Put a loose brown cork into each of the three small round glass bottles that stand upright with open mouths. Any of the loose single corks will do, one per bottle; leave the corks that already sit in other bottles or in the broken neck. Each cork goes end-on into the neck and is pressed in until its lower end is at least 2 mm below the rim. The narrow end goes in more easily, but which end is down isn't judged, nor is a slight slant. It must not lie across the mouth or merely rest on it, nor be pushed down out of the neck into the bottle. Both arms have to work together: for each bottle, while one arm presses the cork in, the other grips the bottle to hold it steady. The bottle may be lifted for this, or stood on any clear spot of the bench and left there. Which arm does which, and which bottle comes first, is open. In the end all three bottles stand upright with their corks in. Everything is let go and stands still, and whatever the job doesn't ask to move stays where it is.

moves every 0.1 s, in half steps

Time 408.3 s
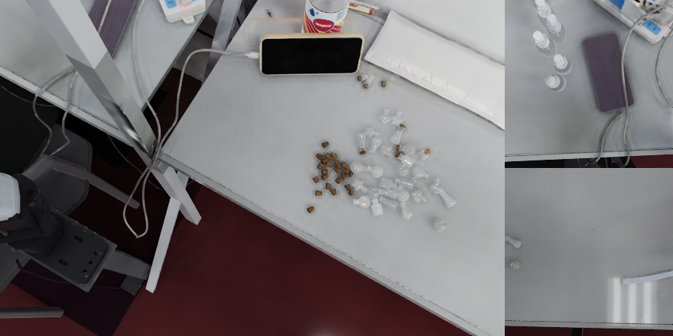C574 R594624262522589541589499454098 L415625361525589540587498450098

R485520510504490500460 L509508475496494500460
R470538521507478501460 L521516450493488499460
R443560533514462501460 L534522413491478500460
R424568544522448502464 L543514390495470503471
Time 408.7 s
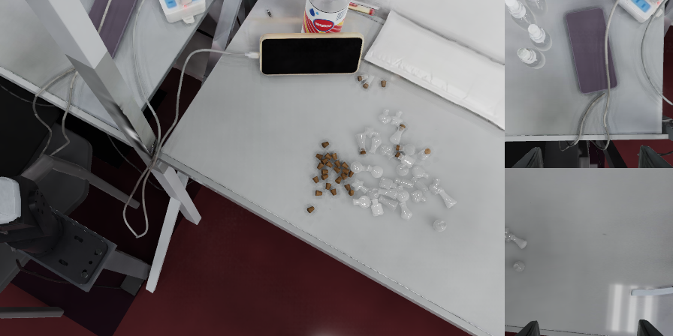C574 R592631265519588544592500461048 L418631355524591533589493454047

R409576547523442505476 L543518379496466502483
R406580549523438505493 L537526380496462500500
R404580550523438505500 L533536384493460499500
R403580548522436506500 L532540387490458499500
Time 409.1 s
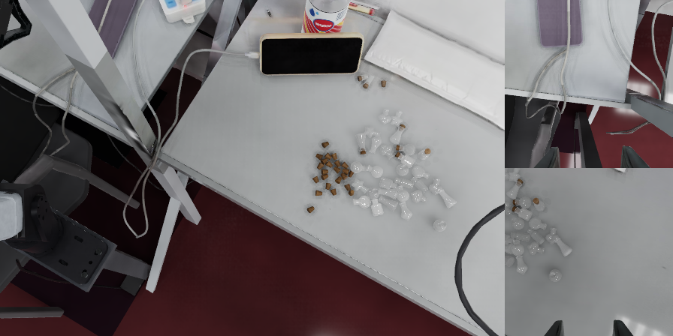C574 R578649273501581558600504493024 L428637330518593531594492468030

R405578547523436508500 L527546387489456497500
R404578545524436507500 L524552385488454495500
R404580545524436507500 L521556388487452493500
R401584545520436507500 L520556391484450491500
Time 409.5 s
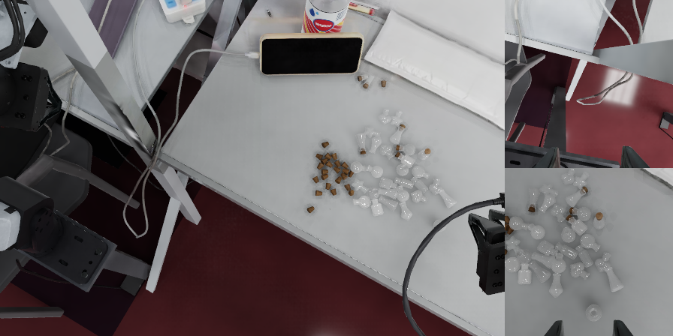C574 R566664282481573566597503525024 L435647309517595524597488478030

R402588542518436508500 L522558394481446490500
R403588539518436508500 L525560400478442489500
R411582533518442508500 L534556404477436492500
R416574530515450508500 L542548406476430493500
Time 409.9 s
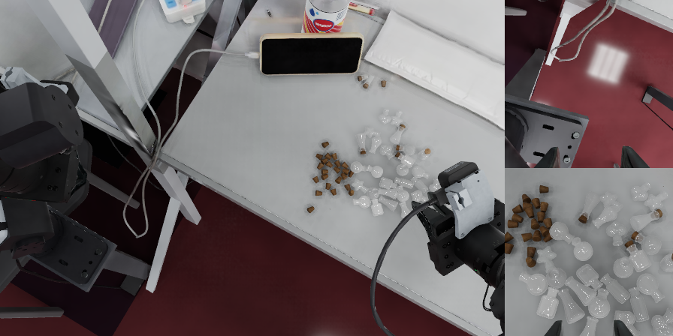C574 R553680290460566564585501552024 L441657290517598513598485489030

R434558525508466507500 L568540415480430497500
R447546520504478507500 L593538424484430500500
R467524511503488505500 L565526456492444502500
R479510503501492506500 L524512485498460501500
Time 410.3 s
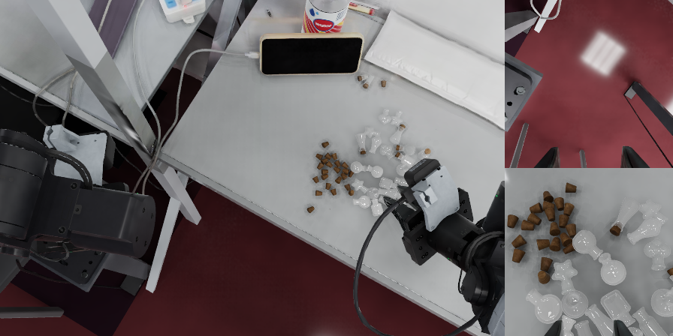C574 R547687293453564561579500561024 L453663278511599508599489512030

R486498499500494504500 L505496502502476495500
R487496500500496504500 L505494504502488495500
R487496500502496504500 L505494504503494494500
R488496500502496504500 L505494504503498494500
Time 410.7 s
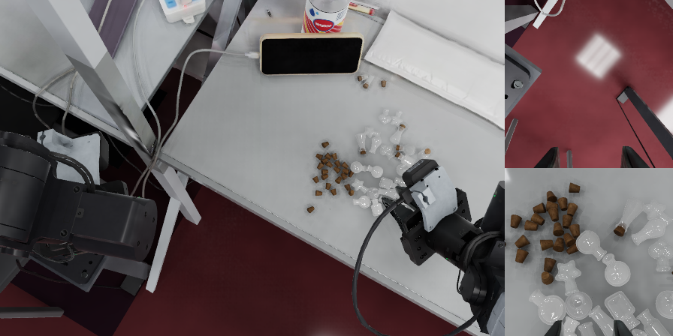C574 R546687293453564560579500562024 L453663278510599509597488522030

R491496500 L505494504
R494498501 L504496503
R496498500 L503498501
hold
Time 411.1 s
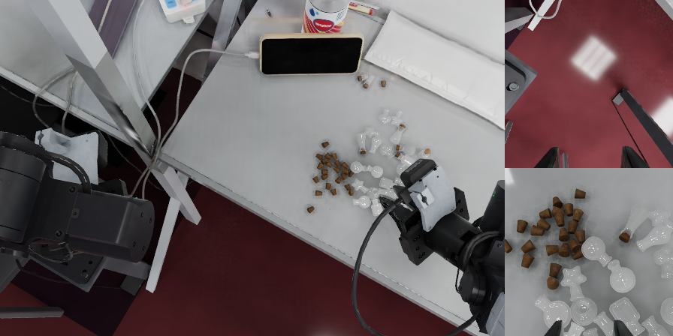C574 R545687293451563560578500563024 L454663278512599510597486522030

hold
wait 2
R496502505
R491504509498498501500
R487510514498496501500
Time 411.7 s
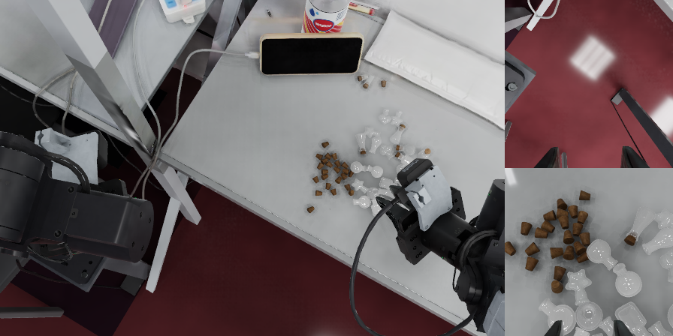C574 R544688293450563559577501564024 L454663278513599510597485522030

R486508521
R492500523502496499500
R496496525
R500494530505498497500
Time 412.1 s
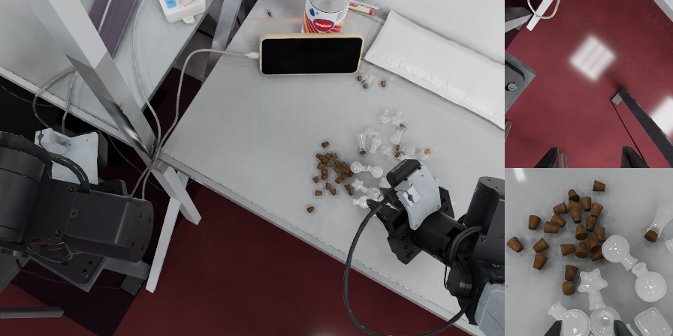C574 R541691293448564556575504566024 L454663278513599510597485522030

R500492530508498498500
R504494528508500498500
R504496525508500498500
R504496520
